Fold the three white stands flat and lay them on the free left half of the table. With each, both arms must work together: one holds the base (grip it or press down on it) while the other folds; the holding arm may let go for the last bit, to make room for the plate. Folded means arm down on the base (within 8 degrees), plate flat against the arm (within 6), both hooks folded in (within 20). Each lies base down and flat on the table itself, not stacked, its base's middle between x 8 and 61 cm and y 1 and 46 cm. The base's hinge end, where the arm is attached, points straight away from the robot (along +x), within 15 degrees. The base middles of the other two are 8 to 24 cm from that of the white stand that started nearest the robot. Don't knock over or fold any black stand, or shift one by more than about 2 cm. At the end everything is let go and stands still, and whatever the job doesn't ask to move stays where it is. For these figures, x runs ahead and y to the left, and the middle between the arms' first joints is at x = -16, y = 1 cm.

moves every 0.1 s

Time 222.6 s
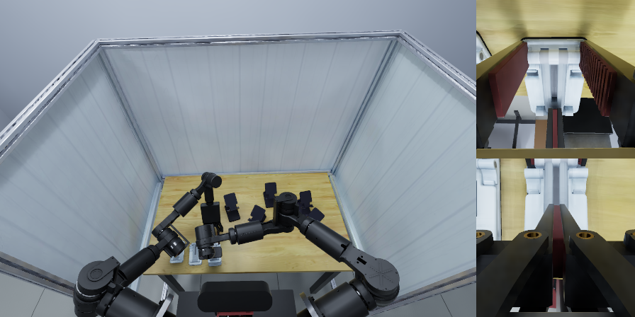C550 R465801344496595531599500512000e543709346 L463809360507581441599500511043e415743347

R500510497e499500499
R501511499
R500508499
R500504499
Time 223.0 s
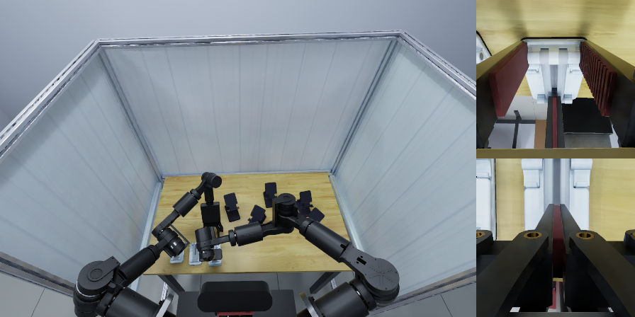C550 R465805344496595531599500512000e543709346 L463809360507581441599500511043e415743347

R500483500
R500465500
R516458504500501500540
R532457506500500500540
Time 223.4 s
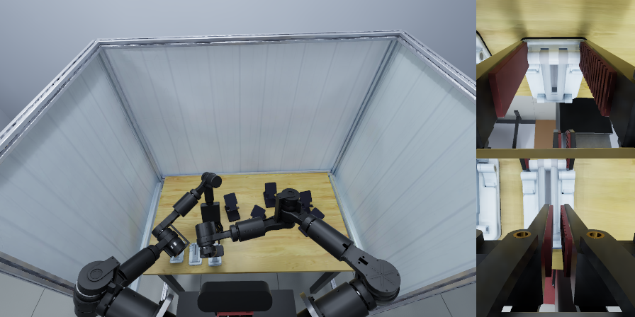C550 R470793344497595530599500511016e545704349 L463809360507581441599500511043e415743347

R539457509500500500540
R539457508500500501540
R523474505500500501540
R507492503500500500535
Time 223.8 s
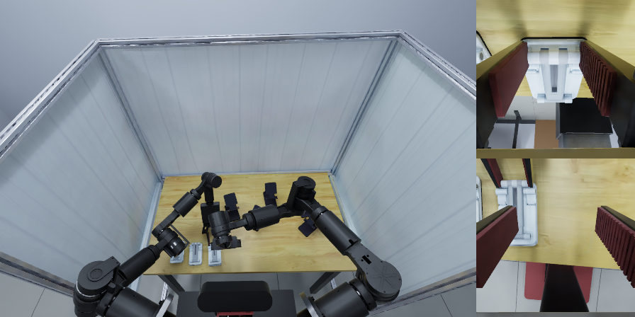C550 R482779347496595530599500511072e554698358 L463809360507581441599500511043e415743347

R500499501500500500519
R500500500500500500507
hold
hold
hold
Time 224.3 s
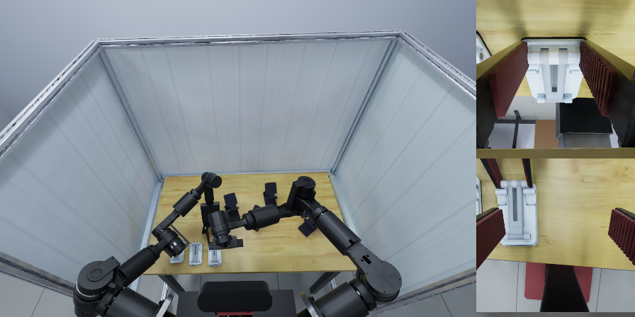C550 R482779347497595530599500511084e555698358 L463809360507581441599500511043e415743347

L500500500500500500520
L500500501500500500520
L500500500500500500516
hold
